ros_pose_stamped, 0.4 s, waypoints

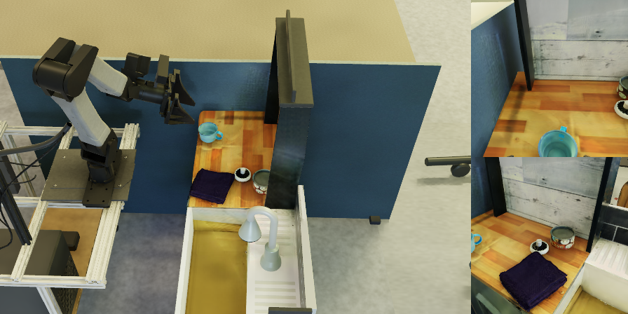R 222 197 192, 95 7 -30, 7 -100 -3, 73. Camera 379 -948 1184, -2 70 -71, 100 3 0
pose: {position: {x: 0.2216, y: 0.1968, z: 0.1919}, orientation: {x: -0.807, y: -0.018, z: -0.590, w: 0.030}}
gripper: {position: 0.0734}

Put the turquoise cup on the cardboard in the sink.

pose: {position: {x: 0.2171, y: 0.1871, z: 0.1768}, orientation: {x: -0.812, y: -0.024, z: -0.584, w: 0.012}}
